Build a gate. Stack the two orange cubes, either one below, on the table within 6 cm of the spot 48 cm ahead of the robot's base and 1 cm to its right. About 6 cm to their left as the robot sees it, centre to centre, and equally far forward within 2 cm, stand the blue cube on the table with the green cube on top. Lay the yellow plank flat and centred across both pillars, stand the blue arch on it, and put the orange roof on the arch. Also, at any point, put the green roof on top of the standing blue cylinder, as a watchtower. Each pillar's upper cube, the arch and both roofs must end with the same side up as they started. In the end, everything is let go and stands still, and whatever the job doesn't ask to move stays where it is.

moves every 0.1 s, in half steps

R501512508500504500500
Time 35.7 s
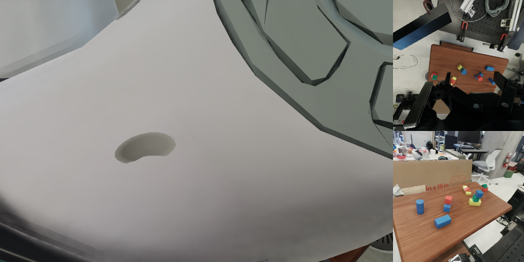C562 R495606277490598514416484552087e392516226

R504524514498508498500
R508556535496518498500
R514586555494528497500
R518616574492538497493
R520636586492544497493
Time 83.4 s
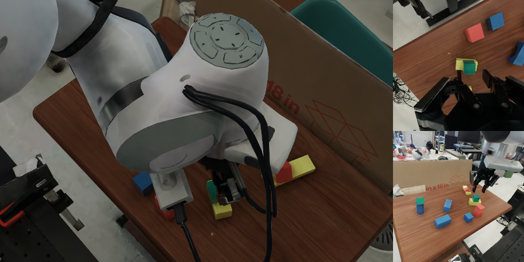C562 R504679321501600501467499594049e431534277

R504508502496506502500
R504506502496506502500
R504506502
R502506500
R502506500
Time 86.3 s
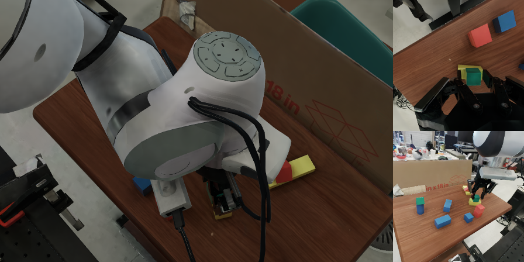C562 R503688320499600497469503595049e434539282

R513510511508500499500
R513510511508500499500
R511512507506498499460
R509510505502498498460
R502508504500500500460
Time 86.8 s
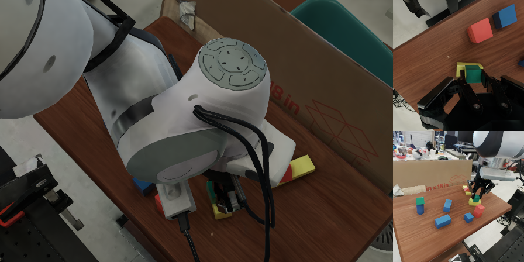C562 R505689321499600500469500595033e435540282

R500504504500500500463
R498502502500500500470
R498502500500500500470
R498502498500500500470
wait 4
R489478493
R483456488
R467424492500494500490
R453394495500488500490
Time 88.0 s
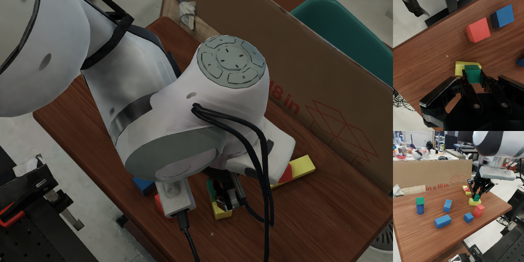C562 R505688322500600501469499595029e435540281

R410398506498472500490
R371416512496460502490
R343444513496450502490
R331466515496446502490
R364492507498454500490
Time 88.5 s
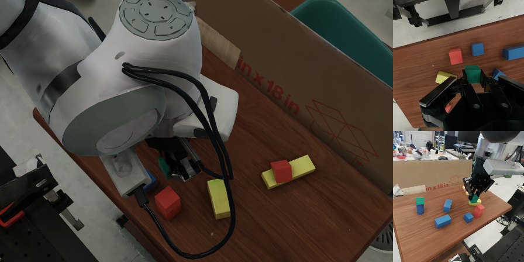C562 R486678328499600500448499585029e424530276

R401508501498464498490
R449524492498478498490
R481532490498488498490
R499524490500494498490
R503514494
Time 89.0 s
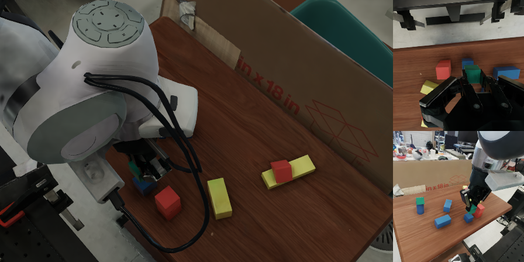C562 R474684329499600500436500577029e422530278

R504504496
R502496498
R502492498
R502490498
R502492498
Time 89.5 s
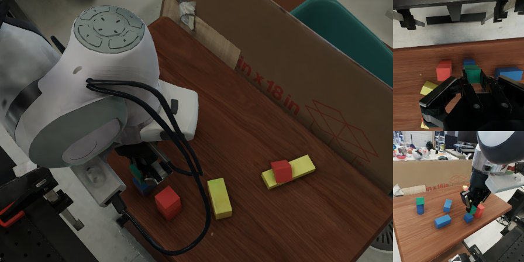C562 R474685328500600500435500576029e422530278

R500492498
R498492500
R498492500
R498492500
R498494498
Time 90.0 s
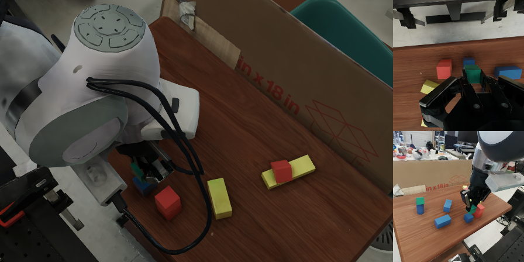C562 R475684329500600501435500576029e422530278

R496498496
R495500494
R495500494
R496500496
hold
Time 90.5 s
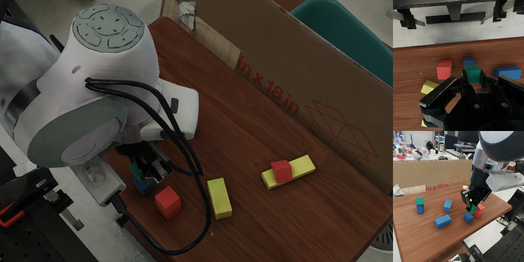C562 R475684328500600501435499576029e422530277

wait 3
R500514498
R498526498
R500538500
R502548502
R506542503
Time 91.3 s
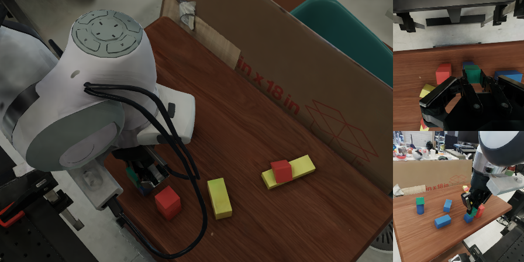C562 R473685327499600499435499576029e423530278

R511534507
R515524508
R515518512
R515516512
R513516511
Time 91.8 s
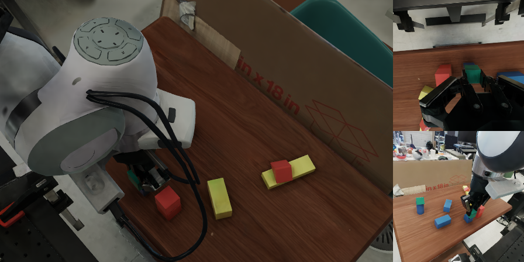C562 R473688327499600500435499576029e424532279

R509514507
R507510505
R502504504500500500519
R500500500500500500519
R498500498498500500519
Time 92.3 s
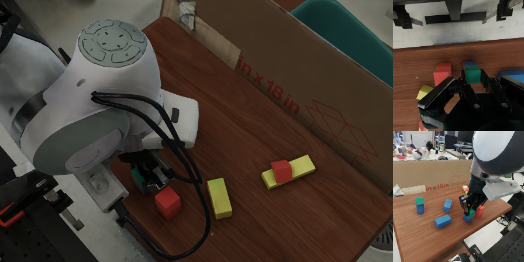C562 R474690328500600500435500576035e425533281

R498500498498500500513
R500498500500500500505
R500496500
R498496498
R498496498
R498496498
R498496498
R498496498
R498496498
R493474493
R486450485
R488426485500498500500
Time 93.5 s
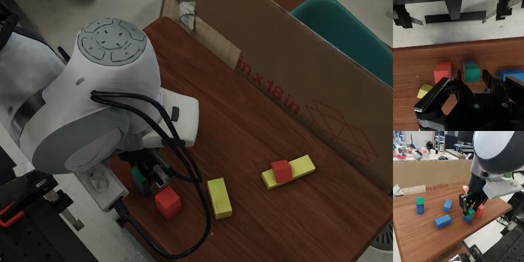C562 R475689329500600501435499576049e425533281

R490408483498496500500
R519424488496482500500
R545448491496470500500
R590476494496448502500
R629496498494432503500
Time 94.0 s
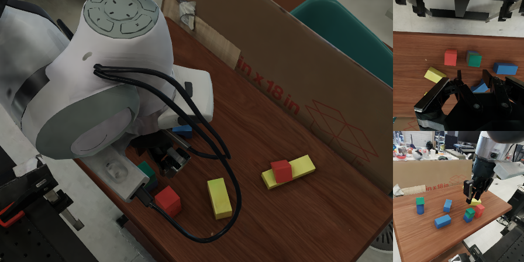C562 R482676329501600502423499564049e423528274

R659510505494420501506
R674522511494416501506
R677540519494412503506
R678552523492410503500
R670562526494416503500
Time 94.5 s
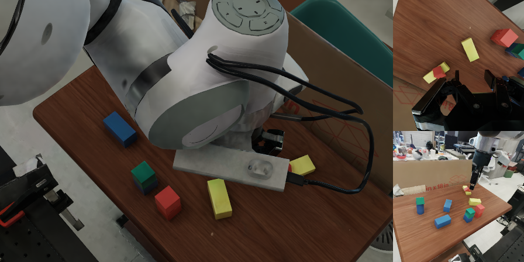C562 R512677329501600502401501516057e437537276

R660566527494420503500
R625560524494438503500
R597550524496454502500
R558534520496472502500
R532522515496484502500
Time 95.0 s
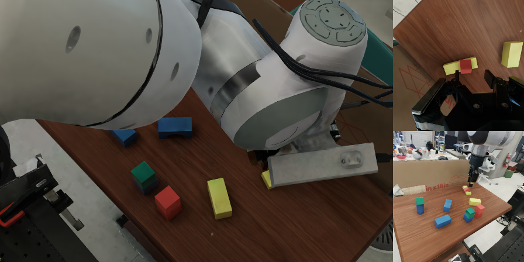C562 R531685332501600502401501485057e450551278

R517512510496492502500
R509506505496494502500
R506506501496496502500
R506506499
R504506498
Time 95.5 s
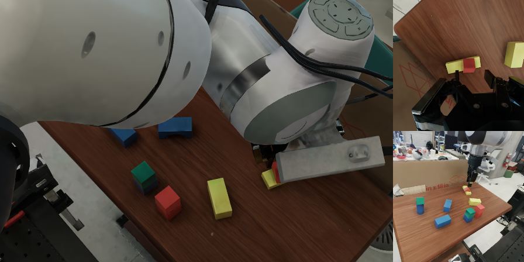C562 R533686333500600500402500481057e452553279

R502506498
hold
hold
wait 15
R504516504
R509536507
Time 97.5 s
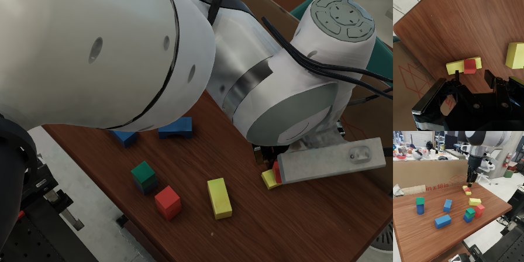C562 R533687333499600500402499481057e452555279

R502552504
R498566500
R502554504
R509540507
R511522511
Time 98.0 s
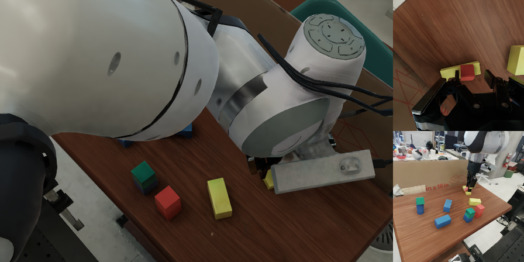C562 R531693331498600499402497481057e454557280

R513514511
R515510512
R513512511
R511512509502500496460
R507512507502500498460
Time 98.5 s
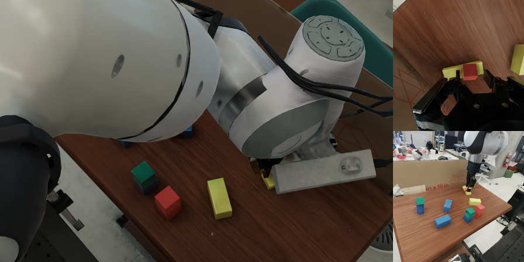C562 R532694332499600500402499481049e454558280

R505508506500500498460
R502504504500500500460
R500500502500500500464
R500498500500500500471
R498498498498500500471
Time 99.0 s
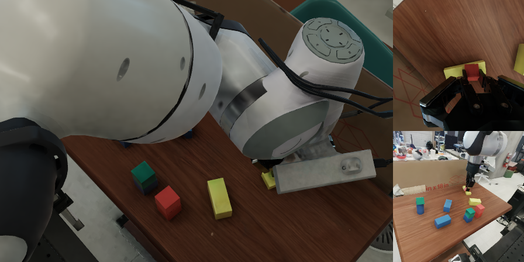C562 R533695333500600500402500481029e454559280

R498498498498500500471
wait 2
R500498496
R500498496
R493476491
R484452486
R477444490500508500490
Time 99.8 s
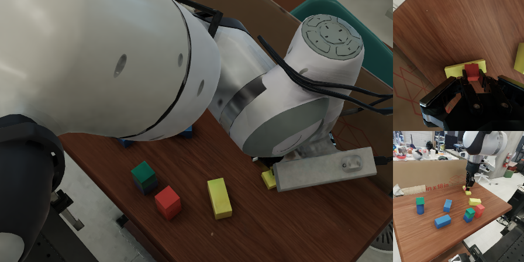C562 R533694333500600500402500481028e454559281

R467440492498514502490
R446456500498536502490
R431472510498554504490
R414488520500574504490
R404498527500586504490
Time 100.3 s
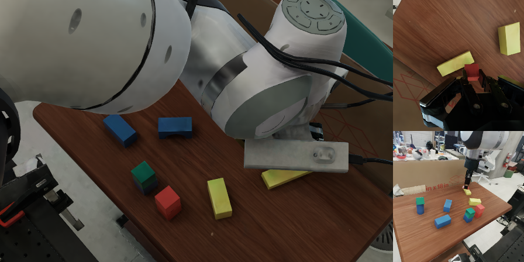C562 R526689337500600499400500510028e449553283

R408506526502586502490
R416514523502584500490
R437514515504566500490
R454512507504550500490
R475504497504530500490
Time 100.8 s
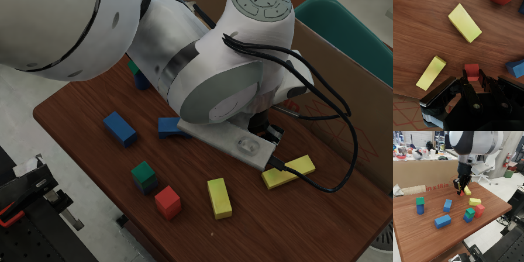C562 R514692343500600498413501549028e442552289

R487500491504518500490
R493496491504510500490
R493496491504506502490
R491496493504504502490
R489496495
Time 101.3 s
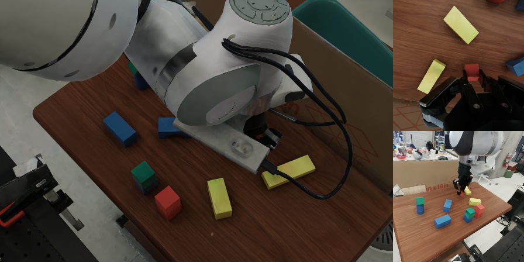C562 R514693342500600498416501555028e442552289

R489494495
R491494495
R494492497
R496494498
R498496500
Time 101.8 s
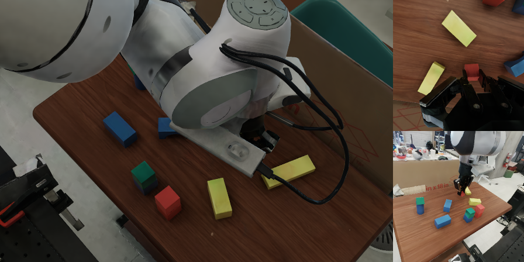C562 R513692342500600500417500556028e441551289

hold
hold
hold
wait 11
R502518502
R502532502
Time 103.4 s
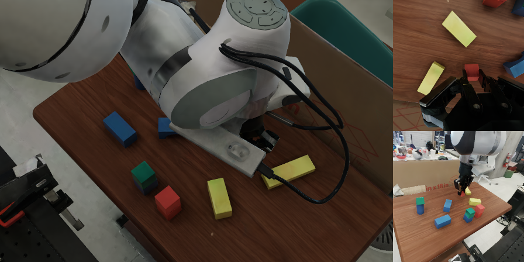C562 R512692342499600500417500555028e441551289

R502542502
R502548504
R505536506
R507522507
R509510509
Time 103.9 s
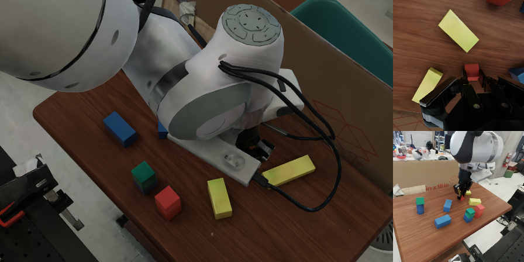C562 R512699341499600499417500555028e442554291

R509502509
R507502507
R504502504
R502504500500500500520
R500502498500500500520
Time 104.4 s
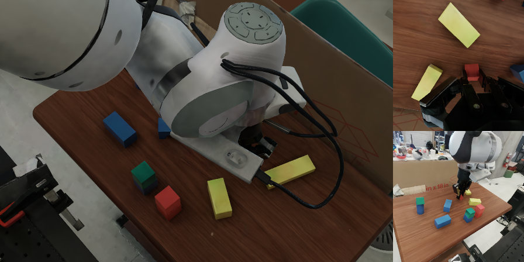C562 R513699342500600500417500555032e443555291

R500502498500500500520
R500500498500500500513
R500500498500500500505
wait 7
R493476493
R487452487
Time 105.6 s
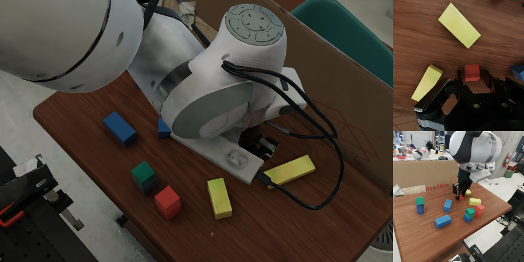C562 R513699342500600500417500555048e443555290

R489430487500502500500
R488414483
R507430475498518502500
R525452467496530502500
R556476458494554505500
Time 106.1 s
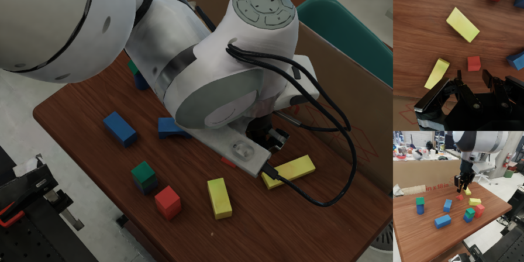C562 R516689342502600502419500559048e441550288

R580492455496570504500
R594504461496576504505
R601514469496576504505
R580522481496562504500
R562526493496546504500
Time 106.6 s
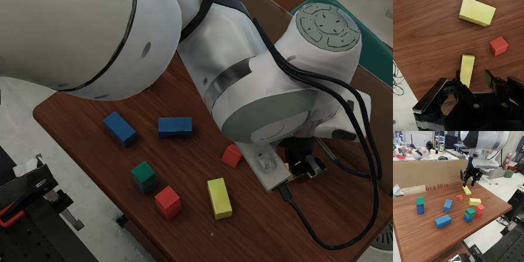C562 R533689333502600501452500588053e446555288

R534520502496530504500
R517512506496518504500
R505504508496512504500
R501498506498508504500
R498496502498508504500
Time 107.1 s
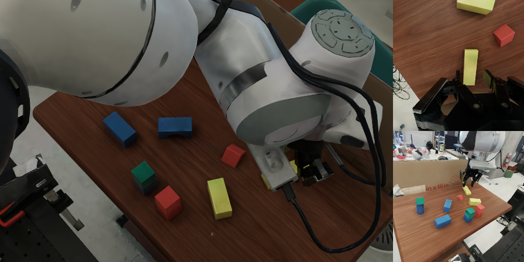C562 R536692334501600501459500591053e448560289

R498496500498508504500
R498498500496506504500
hold
hold
hold
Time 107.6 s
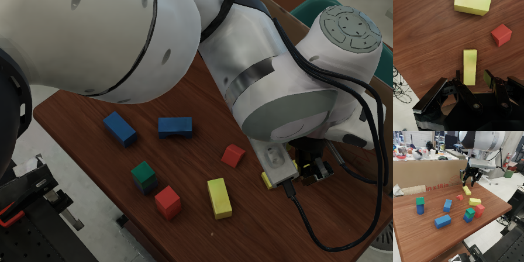C562 R536691334499600500462499592053e448560289

hold
hold
hold
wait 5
R506514503
R511530507
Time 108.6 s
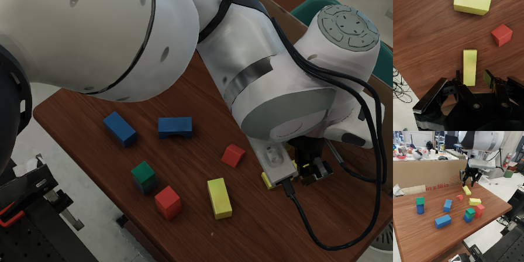C562 R536692334499600499462500592053e448561290

R506544503
R500554498
R500542496
R504526500
R509512505506498495500
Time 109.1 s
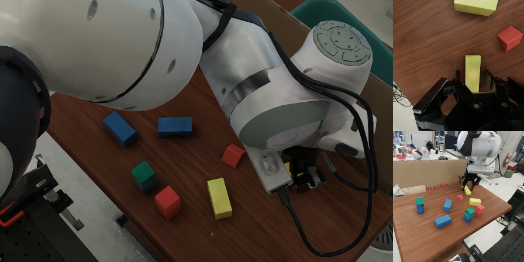C562 R535698333497600497462501592053e449565291

R511504507506498495500
R509502507506498495500
R505504506
R502504502504498498460
R500504498502498500460
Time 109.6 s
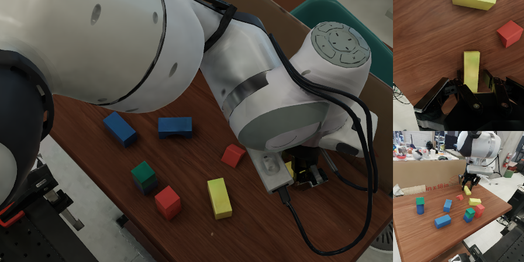C562 R537699334500600500462500592045e450565291

R498502496500498500460
R498500496500498500460
R496498498500500500468
R496498498500500500470
R496498498500500500470
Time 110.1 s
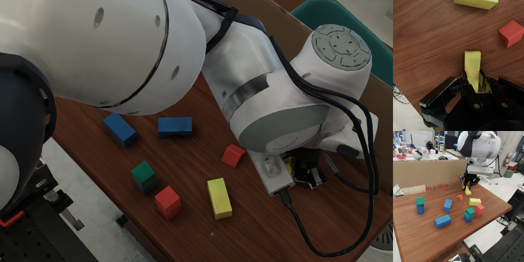C562 R537699334500600500461500592029e450565290

R496498498500500500470
R496498498
R496498498
R496498498
R496498498
R489484493
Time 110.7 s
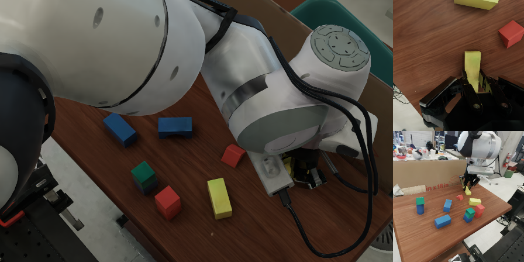C562 R536699334500600500461500592029e450565290

R483468490
R481448490500502500490
R483428494500504500490
R463412494498520500490
R440404488498536500490
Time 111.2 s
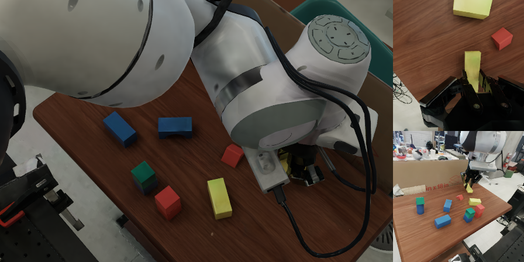C562 R534693333500600501463499593029e448559289

R397406479496562502490
R364408473496580502490
R339426467498594502490
R331442464498600500490
R327462461500604498490
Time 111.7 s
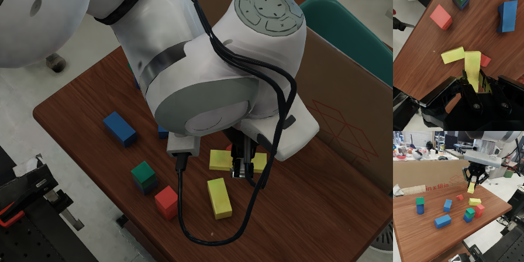C562 R513680330499600500508500600029e432542287

R330476458500606498490
R343484463500602498490
R356486468502596500490
R393484478502574500490
R428484484502556500490
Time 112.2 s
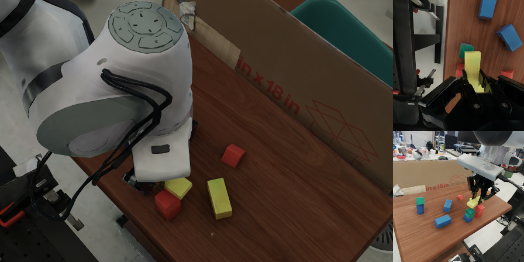C562 R484680324499600499561501579029e416531283

R465482492502536498490
R492482499502524498490
R504484504502514498490
R509486507502510498490
R509486509502508498490
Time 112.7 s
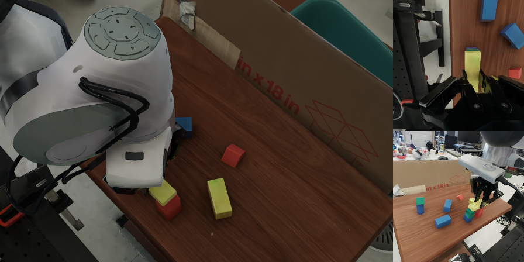C562 R479679322499600499571501570029e413528280

R509486509502508498490
R507488509
R505492508
R505496506
R502498504
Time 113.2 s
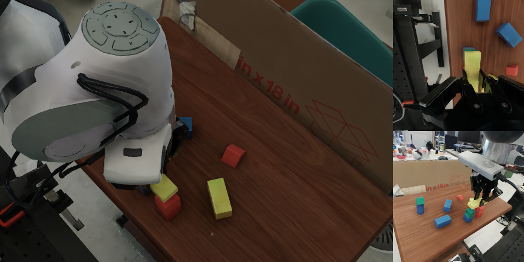C562 R479678323500600500573500568029e412528280

hold
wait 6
R502516496
R501530494
R501542494
R504552496
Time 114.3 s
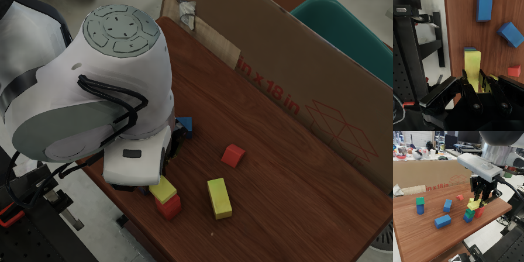C562 R479680323499600500574501567029e413529281

R508542499
R512530501
R514520502
R512512503
R512510503504496498490
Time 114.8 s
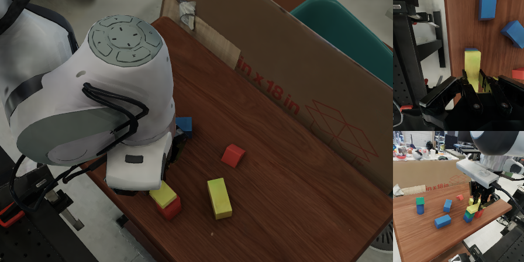C562 R479683322499600499574502567029e414531284

R510508501
R506506499
R502504502
R500502502500500500521
R498500500500500500521
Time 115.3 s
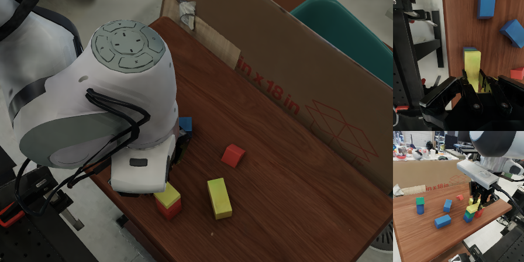C562 R480684323500600500573500568029e415532284

R498500500500500500521
R498500498500500500513
R500500498500500500505
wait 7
R491476493
R485452488
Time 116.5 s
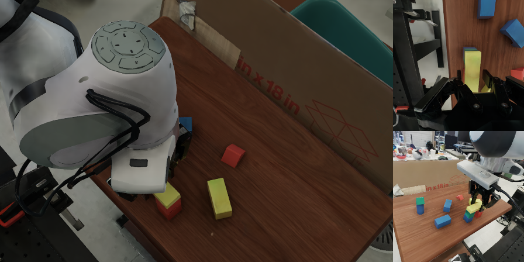C562 R481684322500600500573500568049e415531284

R488428499500492500500
R483410514500484502500
R485426548500464504500
R492448575499446506500
R505482604497424506506
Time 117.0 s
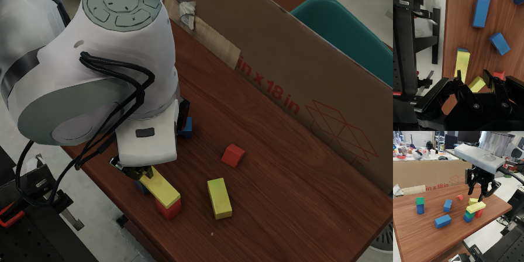C562 R481673330502600502557497582050e413528280

R517508623494410505506
R530554624492408503507
R537592617492410501500
R534602589490430501500
R530598569492448501500
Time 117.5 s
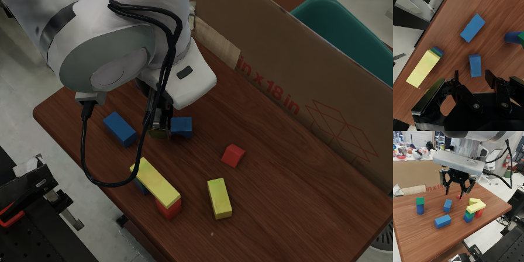C562 R484681350501600502508498600058e418537291

R523566544494470503500
R515534529496484502500
R510508519498494502500
R504496514
R499492510
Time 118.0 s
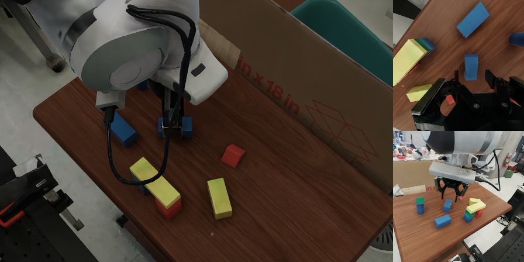C562 R487688354501600500498500600058e421544297

R497494506
R496496502
hold
hold
hold
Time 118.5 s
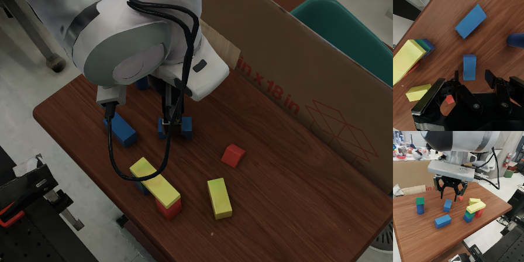C562 R487687355499600500498500600058e422545297

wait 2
R505522506
R509542511
R507558505
R502566498
R502550498
